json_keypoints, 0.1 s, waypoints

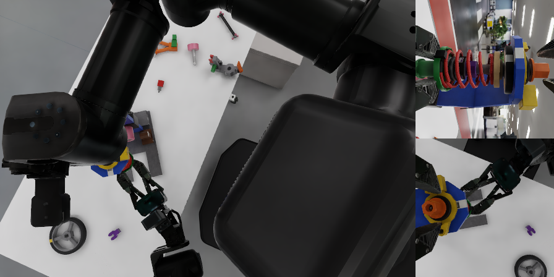R 417 54 348, -1 1 -100, 91 40 -1, 45. L 413 52 191, 86 -51 -2, -51 -86 0, 26. Camera 161 16 958, 7 -16 -98, -93 -38 0
{"right": {"points": [417.9, 53.1, 467.5, 386.8, 40.6, 347.8, 446.5, 67.0, 347.3]}, "left": {"points": [310.0, 113.2, 192.6, 401.7, 32.5, 190.5, 424.9, 71.8, 190.5]}}

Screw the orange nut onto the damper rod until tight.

{"right": {"points": [418.8, 48.0, 469.3, 391.2, 29.7, 349.3, 446.0, 66.4, 349.2]}, "left": {"points": [310.5, 113.9, 192.9, 408.4, 43.8, 190.5, 418.6, 61.0, 190.4]}}
